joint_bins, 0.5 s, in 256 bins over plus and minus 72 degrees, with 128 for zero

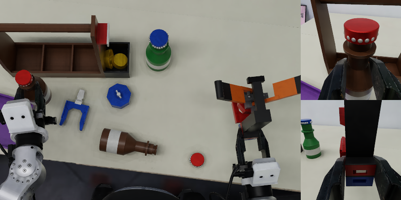R joints 21 -57 24 -27 34 -29 -21, 254 -180 124, 98 21 0, 21 -98 0, 30. L joints 11 43 16 -43 -54 29 31, 289 268 153, 95 23 -21, 24 -97 1, 26. Camera 80 3 967, 25 3 -97, 11 -99 0

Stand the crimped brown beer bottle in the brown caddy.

128 128 128 128 128 128 128 0 115 124 120 149 137 122 128 0
